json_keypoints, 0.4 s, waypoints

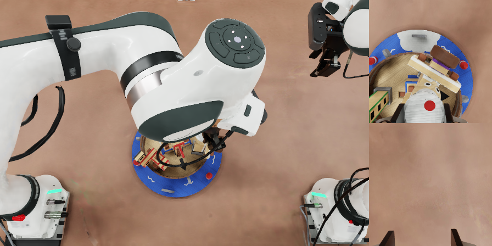R 391 -396 271, 0 0 -100, 99 -15 0, 65. L 160 -45 309, 0 2 -100, -92 -38 0, 46. Camera 0 1 849, 32 1 -95, 1 -100 0
{"right": {"points": [391.0, -396.2, 391.1, 348.5, -389.3, 271.2, 433.0, -401.9, 271.0]}, "left": {"points": [160.1, -46.8, 428.9, 129.4, -57.5, 308.8, 190.0, -32.3, 309.0]}}

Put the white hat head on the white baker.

{"right": {"points": [390.9, -396.2, 391.7, 348.2, -389.3, 271.8, 433.2, -401.9, 271.5]}, "left": {"points": [160.1, -46.8, 425.9, 147.9, -50.1, 305.9, 171.8, -40.1, 306.0]}}
